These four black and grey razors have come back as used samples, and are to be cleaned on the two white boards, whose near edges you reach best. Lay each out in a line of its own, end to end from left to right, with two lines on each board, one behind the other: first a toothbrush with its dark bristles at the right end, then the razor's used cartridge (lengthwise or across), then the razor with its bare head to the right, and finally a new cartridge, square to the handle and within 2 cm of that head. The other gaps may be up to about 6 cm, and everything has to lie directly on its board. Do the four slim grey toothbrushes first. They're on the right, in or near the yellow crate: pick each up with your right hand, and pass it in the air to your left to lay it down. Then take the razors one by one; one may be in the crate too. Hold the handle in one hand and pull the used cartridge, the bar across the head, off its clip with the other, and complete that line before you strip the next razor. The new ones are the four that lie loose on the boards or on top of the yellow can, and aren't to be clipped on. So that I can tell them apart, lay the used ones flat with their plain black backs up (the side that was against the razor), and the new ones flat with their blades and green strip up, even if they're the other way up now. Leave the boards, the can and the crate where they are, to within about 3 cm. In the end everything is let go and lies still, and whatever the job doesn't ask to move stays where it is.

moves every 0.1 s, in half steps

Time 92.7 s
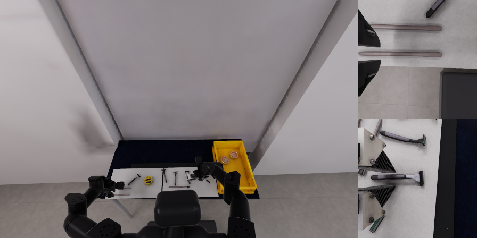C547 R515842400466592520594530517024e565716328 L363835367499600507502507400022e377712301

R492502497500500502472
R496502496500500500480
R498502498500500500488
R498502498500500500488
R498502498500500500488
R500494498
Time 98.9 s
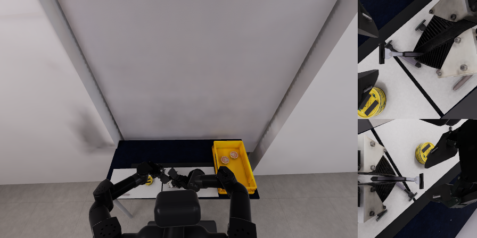C547 R470826393450576542556492582013e566709332 L456817402513594531435531431056e400722319

L504526504
L501528508
L502520502500500500460
L500508500500500500460
L500502498500500500460
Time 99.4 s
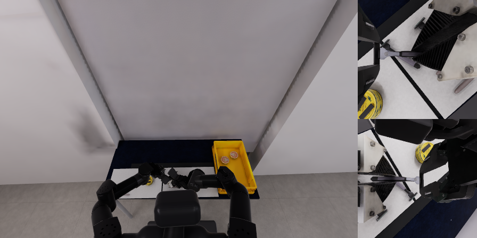C547 R470826393450576542556491582013e566709332 L457821403513594531435532431038e403724320

L500500500500500500463
L500502500500500500463
L500502500500500500463
L494500506
L487498509
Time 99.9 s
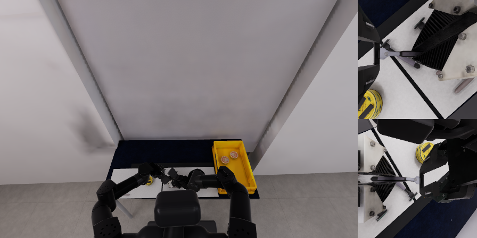C547 R470826393450576542556491582013e566709332 L457821403513594531435532431038e403724320

L481498515
L479496519
L479496517
L489496511
L491496511
